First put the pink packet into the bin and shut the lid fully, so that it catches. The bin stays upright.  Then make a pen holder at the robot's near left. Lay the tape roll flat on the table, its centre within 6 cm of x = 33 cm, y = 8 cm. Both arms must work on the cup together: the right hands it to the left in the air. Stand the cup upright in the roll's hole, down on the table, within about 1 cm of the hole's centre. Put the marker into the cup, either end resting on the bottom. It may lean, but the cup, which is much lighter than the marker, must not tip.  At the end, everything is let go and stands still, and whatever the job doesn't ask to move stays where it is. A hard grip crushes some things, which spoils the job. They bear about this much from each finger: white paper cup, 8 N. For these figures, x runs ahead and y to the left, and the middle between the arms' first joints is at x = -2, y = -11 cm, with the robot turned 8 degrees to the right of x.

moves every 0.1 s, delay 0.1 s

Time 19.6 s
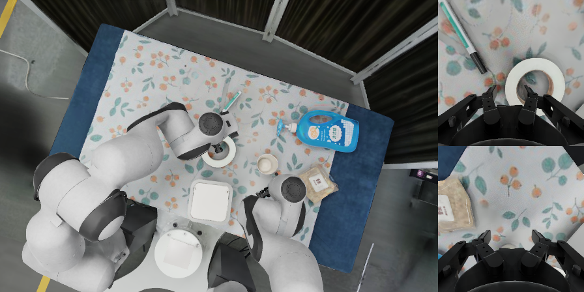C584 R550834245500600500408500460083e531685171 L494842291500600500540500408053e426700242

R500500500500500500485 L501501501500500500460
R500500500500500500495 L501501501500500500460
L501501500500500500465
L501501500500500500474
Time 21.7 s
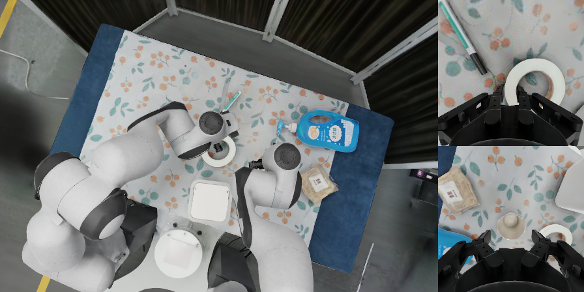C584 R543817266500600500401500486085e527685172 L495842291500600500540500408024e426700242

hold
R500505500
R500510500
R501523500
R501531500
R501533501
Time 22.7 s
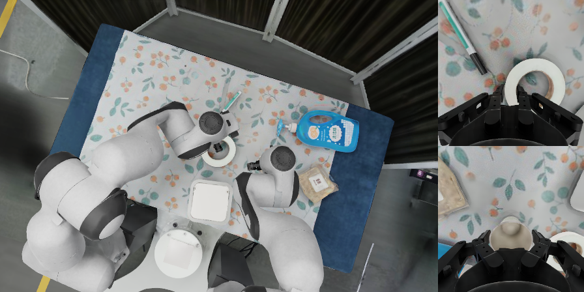C584 R543833265500600500401500486085e534691181 L495842291500600500540500408024e426700242

R500502501500500500482
R501500500500500500485
R501500500500500500495
hold
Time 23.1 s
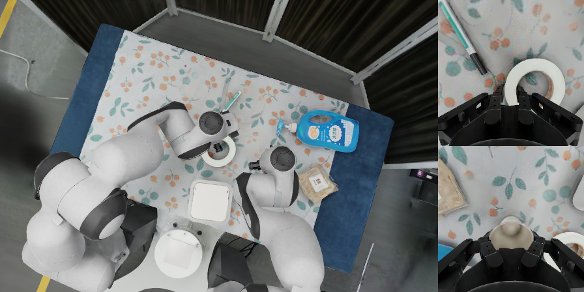C584 R543834265500600500401500485066e535691182 L495842291500600500540500408024e426700242

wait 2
R501493499 L500494500
R501486500 L500488500
R500469499 L492472499500502500490
R498458499 L484459497501503500490
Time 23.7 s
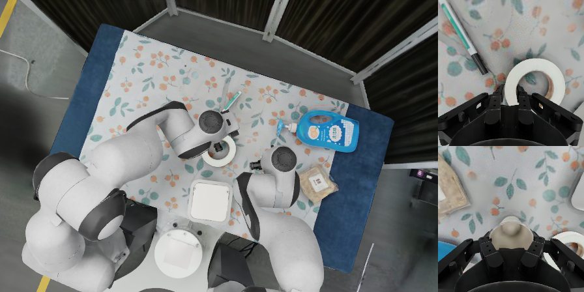C584 R544829266500600501401500485066e532689178 L494839291500600499538499408024e423697240

R498453498 L459470493501507500490
R498455498 L441488490500510500490
R499468499 L431504488499511499490
R499478500 L435502491501511499490
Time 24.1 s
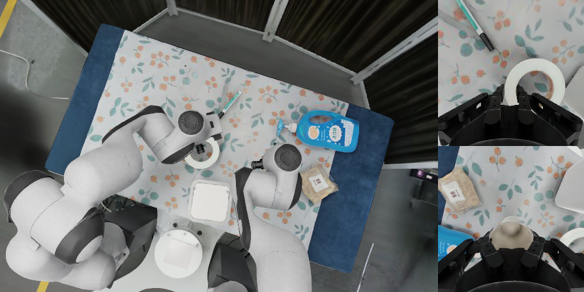C584 R544811266500600501401500485066e525684170 L473832288500600499526499404024e415688230

R499492500 L437498489501511500490
R499498499 L438499488501511500490
L444504491501510499490
L452507493501508499490
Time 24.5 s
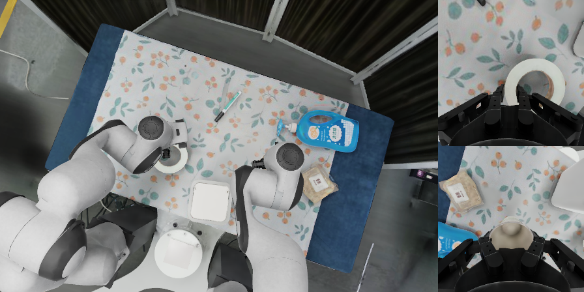C584 R544809265500600500401500485066e523683168 L451833285500600500512500401024e409684224

L472515495500505499490
L485520498
L497520500
L500517501
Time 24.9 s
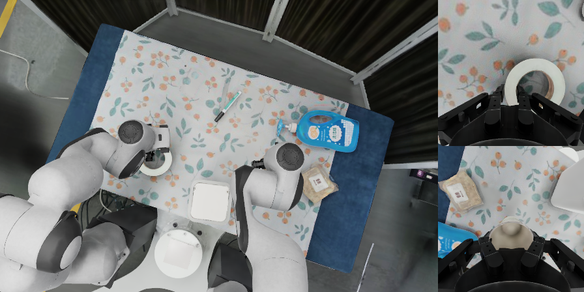C584 R543809265500600500401500485066e522683168 L440839283501600499506499400024e406685226

L500506502502501501522
L500501501501501501522
L500500500501500500521
L500499501500500500515
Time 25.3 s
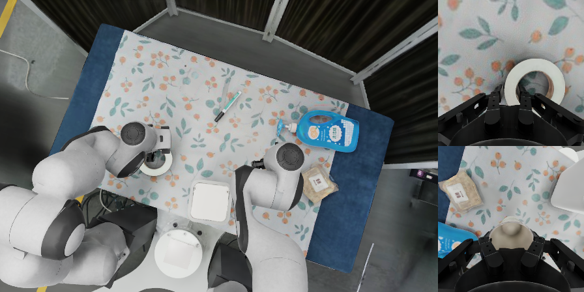C584 R543809265500600500401500485066e522683168 L440843283500600500505500400035e406687230

L500499500500500500506
hold
hold
hold
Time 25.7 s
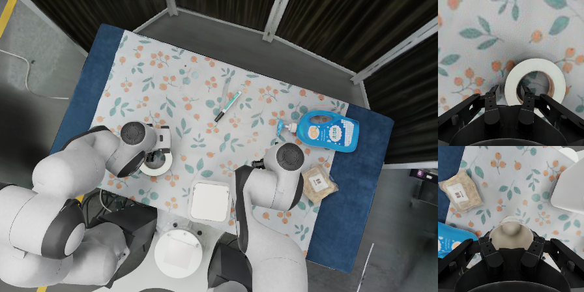C584 R543809265500600500401500485066e522683168 L440843283500600499505499400046e406686229

L500492500
L500485500
R494500502 L501471500501500494500
R488500504 L504463499502499488500
R473501509 L507468498502499478539
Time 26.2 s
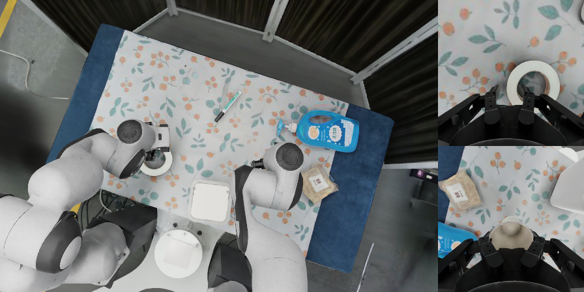C584 R542809266500600500401500485066e522683168 L441836284505600500506500400046e406684224

R463502512 L511477497503499472539e506492470
R450503517 L517480499504498464536e503495481
R445503519 L518477501505498458528e498496484
R442503520 L522472502507497453520e494496486
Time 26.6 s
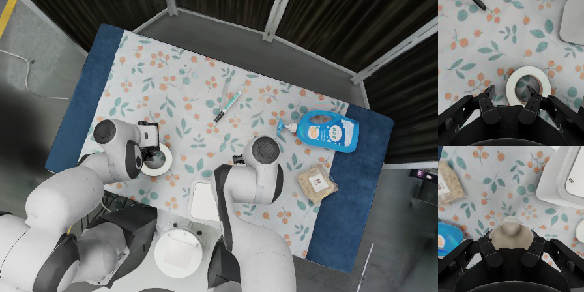C584 R525809271499600500401499485066e520683171 L442830283526596500507498400069e406681215

R442503520 L526469505509497449512e489498494
R444503520 L526468509511496448500
R443504520 L523468512512495451500
R443504520 L517473511510495457500
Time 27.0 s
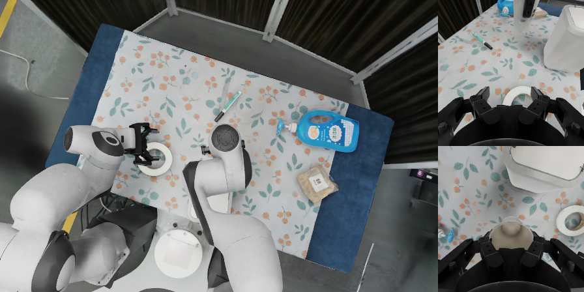C584 R497810279499600500401499485066e519687179 L451819284577563508510500401085e401682217

R443503520 L510483503505497466500
R451503518 L510490499502499475500
R458503516 L508487503503499478500
R474503512e486508514 L505492500502500486500
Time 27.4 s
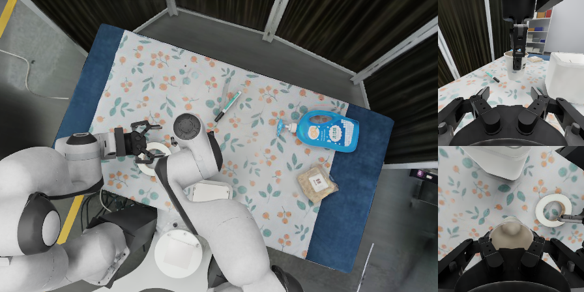C584 R475811285499600500401499485066e516691187 L455813285596525514514501401085e392686229

R484502508e486505508 L503496499501500491500
R495501504 L501499499500500497500
L500499499
R502501501
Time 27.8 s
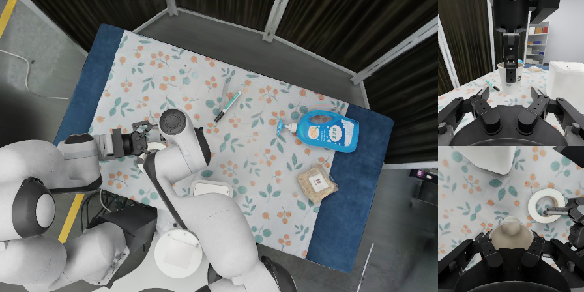C584 R471811287499600500401499485066e513693190 L456812285597517515515501401085e389689234

hold
hold
hold
hold
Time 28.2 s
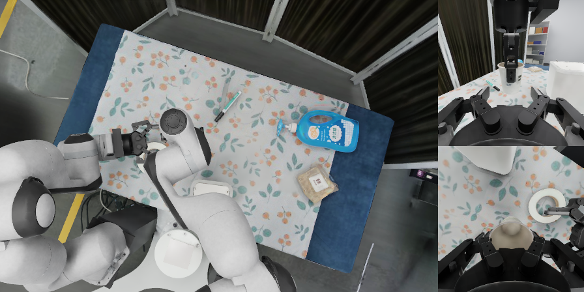C584 R471811287499600500401500485066e513693190 L455812285597517515515501401085e389689234

L505501499
L511502500
L523504503
L530506505
L531507506
